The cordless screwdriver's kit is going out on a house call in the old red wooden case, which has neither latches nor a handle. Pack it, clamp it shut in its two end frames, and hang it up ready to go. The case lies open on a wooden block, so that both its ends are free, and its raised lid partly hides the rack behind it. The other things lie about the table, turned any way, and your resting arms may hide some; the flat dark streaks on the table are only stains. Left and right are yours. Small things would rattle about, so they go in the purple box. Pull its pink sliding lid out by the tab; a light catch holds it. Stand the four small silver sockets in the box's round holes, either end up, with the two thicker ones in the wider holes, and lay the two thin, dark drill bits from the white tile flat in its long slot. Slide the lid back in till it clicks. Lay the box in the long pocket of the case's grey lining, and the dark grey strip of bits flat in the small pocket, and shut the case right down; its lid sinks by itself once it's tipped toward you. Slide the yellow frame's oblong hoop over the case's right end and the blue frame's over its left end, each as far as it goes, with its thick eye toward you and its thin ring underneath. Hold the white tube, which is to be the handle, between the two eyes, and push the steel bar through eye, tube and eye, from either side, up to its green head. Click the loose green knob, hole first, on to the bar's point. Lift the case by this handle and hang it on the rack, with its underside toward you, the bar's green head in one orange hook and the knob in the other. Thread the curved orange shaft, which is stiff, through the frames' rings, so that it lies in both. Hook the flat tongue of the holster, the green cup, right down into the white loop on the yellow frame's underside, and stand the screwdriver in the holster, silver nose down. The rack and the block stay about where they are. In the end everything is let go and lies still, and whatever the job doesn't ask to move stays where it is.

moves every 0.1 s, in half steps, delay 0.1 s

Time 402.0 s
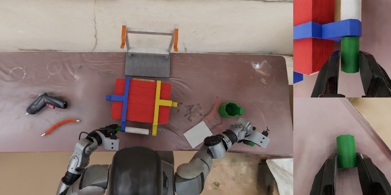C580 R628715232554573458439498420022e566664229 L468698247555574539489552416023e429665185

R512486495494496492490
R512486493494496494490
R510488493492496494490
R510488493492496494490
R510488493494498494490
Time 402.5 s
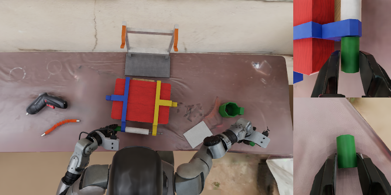C580 R628715232554573458440499420022e565665229 L468698247555574539489552416023e429665185

R510488495494498494490
R504474500496490496490
R498458504500484496490
R498458504500468496490
R508456504502460492490
R500474504498452494490
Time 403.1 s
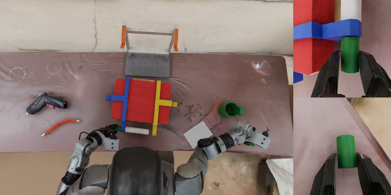C580 R627712231557574464448499415022e561671226 L468698247555574539489552416023e429665185

R499478510498448494490
R497480512496446494490
R493484514496446496490
R489486515498448496490
R487486515498448498490
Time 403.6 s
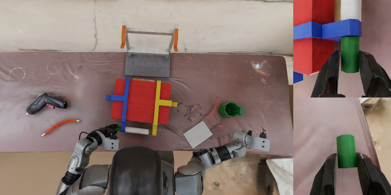C580 R626709231567573486480500402022e558676216 L468698247555574539489552416023e429665185

R485488513498448498490
R483490515498448498490
R483488513498448498490
R479492511498448500490
R477490511498450500490
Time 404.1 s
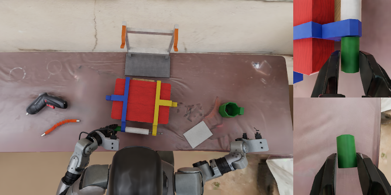C580 R623708232567573510515500401022e559677204 L468698247555574539489552416023e429665185

R477492511498450500490
R475492511498450500490
R472492508496450500490
R469492510496450502490
R468492508498452502490
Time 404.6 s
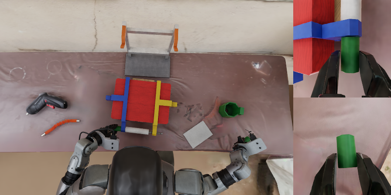C580 R618706234558574533550501413022e561672192 L468698247555574539489552416023e429665185

R468492508498454500490
R468492506498454500490
R466492504496454500490
R468494500496454500490
R464494500496454500490
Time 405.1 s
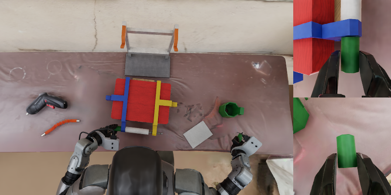C580 R610705236540576552577503436022e563664183 L468698247555574539489552416023e429665185

R466494500496454498490
R464494500494454498490
R464494498494454498490
R462494498494454498490
R462496496494454498490
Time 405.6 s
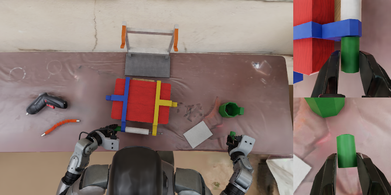C580 R601703239518577562594505467022e565657178 L468698247555574539489552416023e429665185

R460496496494454498490
R460496496492454498490
R458498494492456500490
R458498494492454500490
R458500492492456500490
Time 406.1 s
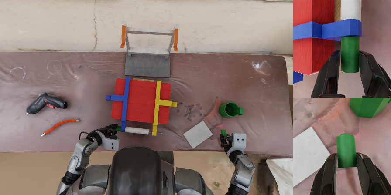C580 R591701241494578563600506501022e567651178 L468698247555574539489552416023e429665185

R458500492490454501490
R457502490490456501490
R455502491490456501490e509492510
R455504489490456503490
R453504489490456503490
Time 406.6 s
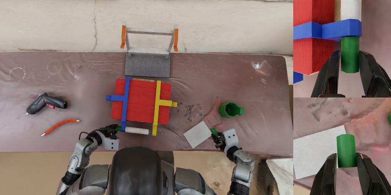C580 R580700243472579554593510535022e570648180 L468698247555574539489552416023e429665185

R453504489490456503490
R451504489492456504490
R445502489492454504490
R445504487492456506490
R441502485494456506490
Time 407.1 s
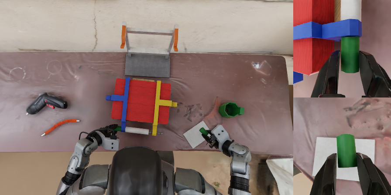C580 R567700243452579538575515564022e573648185 L468698247555574539489552416023e429665185

R437502486494456508490
R433500486496454508490
R429498486496454508490
R425498482498456508490
R423498482498456506490
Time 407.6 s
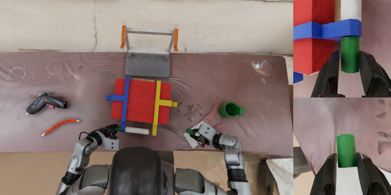C580 R552698243436575519548519586022e575648190 L468698247555574539489552416023e429665185

R449502483498472504490
R455502485498474502490
R459502486498476502490
R455500489500474502490
R475504487498486500490
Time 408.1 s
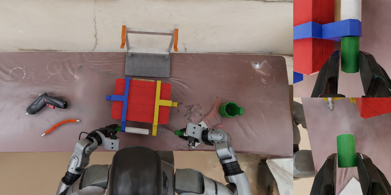C580 R538696243430571504524519595022e577649196 L468698247555574539489552416023e429665185

R479508489496492500490
R482510493498494498490
R480510493498492498490
R485510491498494498490
R490512493
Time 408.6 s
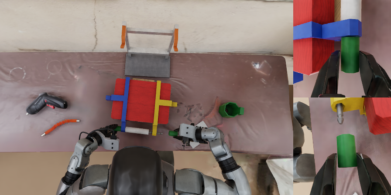C580 R532696242429570499516518597022e577650199 L468698247555574539489552416023e429665185

R492512494
R490512497
R490512497
R490512495
R496510494
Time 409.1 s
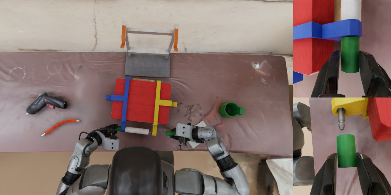C580 R529698242429570498515518597022e577651200 L468698247555574539489552416023e429665185

R500508494
R504508496
R504506496
R504506496
R504506498
R504506498
R504506498
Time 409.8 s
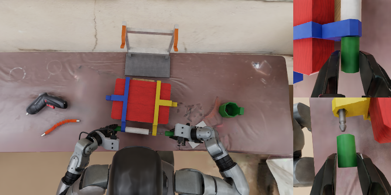C580 R529698242429570497515519597022e577652201 L468698247555574539489552416023e429665185

R504506496
R504506496
R504504496
R504504496
R504504496
R502504498
R502504498
R502504498
R504504498
R504504498
R504504498
R502502498
R502502496
R502502496
R502502498
R502502498
R502502498
R502504498
R502502498
R502502498
R502502498
R502502498
R502504498
R502502498
R502502498
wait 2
R496504496498498496490
R490506495498496492490
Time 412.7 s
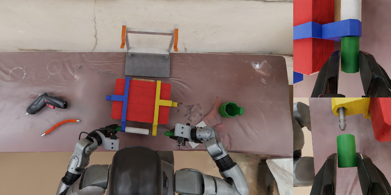C580 R529699242429571497515519597022e577652201 L468698247555574539489552416023e429665185

R484506495498498494490
R482504497
R482502497
R480502499
R480502499
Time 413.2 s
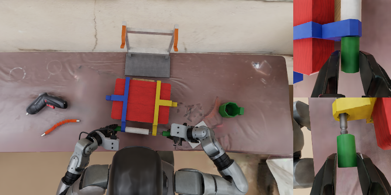C580 R526699242432573496515519597022e577653203 L468698247555574539489552416023e429665185

R480502499
R480502497
R480502499
R480502499
R478502499
